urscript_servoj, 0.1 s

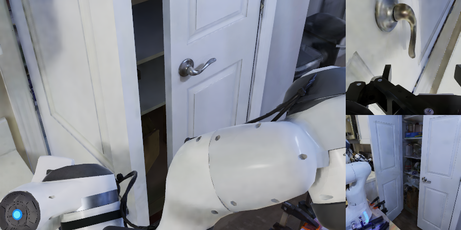R joints 99 58 -50 -85 -2 121 63, 458 522 96, 54 -44 -71, 10 88 -47, 88. Camera -175 731 851, 62 -47 -63, -61 -80 0
servoj([1.7196, 1.0196, -0.8731, -1.4919, -0.0394, 2.1184, 1.0986])
rq_move(0)

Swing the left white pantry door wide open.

servoj([1.7214, 1.0173, -0.8721, -1.4968, -0.0389, 2.1291, 1.0995])
rq_move(1)
